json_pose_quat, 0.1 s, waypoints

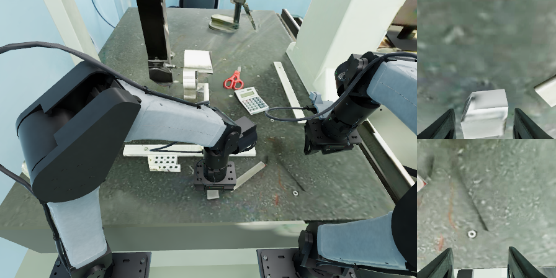R 236 -284 140, 14 0 -99, 0 -100 0, 43. L 189 -26 24, -2 1 -100, 0 -100 0, 48. Camera -84 5 559, 65 -3 -76, -3 -100 2
{"right": {"position": [0.236, -0.284, 0.140], "rotation": [0.000, -0.998, -0.001, -0.071], "gripper": 0.043}, "left": {"position": [0.189, -0.026, 0.024], "rotation": [0.002, -1.000, 0.000, 0.009], "gripper": 0.048}}

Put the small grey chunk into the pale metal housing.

{"right": {"position": [0.235, -0.284, 0.140], "rotation": [-0.001, -0.997, 0.001, -0.071], "gripper": 0.042}, "left": {"rotation": [0.002, -1.000, 0.000, 0.008], "gripper": 0.026}}
